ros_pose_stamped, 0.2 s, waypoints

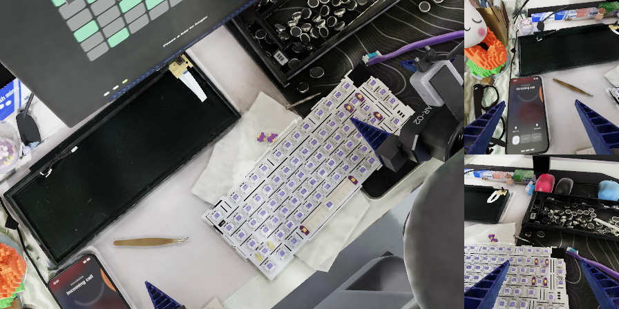R 235 -219 89, 80 13 -59, 17 -99 1, 103. L 235 227 82, 80 -11 -60, -14 -99 0, 103. Camera 165 91 861, 16 -13 -98, -62 -78 0
right_pose: {position: {x: 0.2351, y: -0.2185, z: 0.0886}, orientation: {x: -0.889, y: -0.078, z: -0.451, w: 0.032}}
right_gripper: {position: 0.1034}
left_pose: {position: {x: 0.2348, y: 0.2271, z: 0.0822}, orientation: {x: 0.891, y: -0.065, z: 0.448, w: 0.030}}
left_gripper: {position: 0.1034}

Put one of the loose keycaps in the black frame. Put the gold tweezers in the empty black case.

right_pose: {position: {x: 0.2447, y: -0.2160, z: 0.0812}, orientation: {x: -0.892, y: -0.082, z: -0.443, w: 0.034}}
right_gripper: {position: 0.0640}
left_pose: {position: {x: 0.2375, y: 0.2230, z: 0.0797}, orientation: {x: 0.891, y: -0.095, z: 0.443, w: 0.032}}
left_gripper: {position: 0.0636}
